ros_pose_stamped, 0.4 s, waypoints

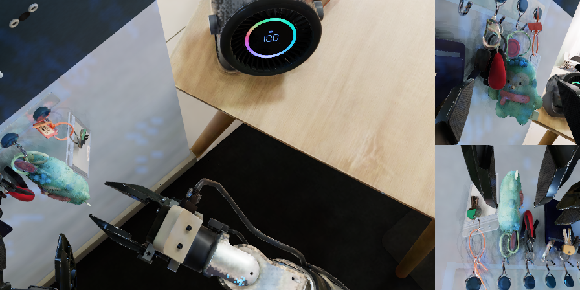R 377 -78 244, 96 27 4, -27 96 6, 37. L 421 15 218, 62 -73 29, -79 -57 24, 80. Camera 243 -118 974, 11 -13 -99, -75 -66 0
right_pose: {position: {x: 0.3771, y: -0.0783, z: 0.2437}, orientation: {x: -0.075, y: 0.688, z: 0.118, w: 0.712}}
right_gripper: {position: 0.0368}
left_pose: {position: {x: 0.4207, y: 0.0150, z: 0.2184}, orientation: {x: 0.567, y: -0.182, z: 0.681, w: 0.427}}
left_gripper: {position: 0.0796}

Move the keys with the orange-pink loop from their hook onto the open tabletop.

right_pose: {position: {x: 0.4154, y: -0.1093, z: 0.2715}, orientation: {x: -0.020, y: 0.781, z: 0.012, w: 0.624}}
right_gripper: {position: 0.0356}
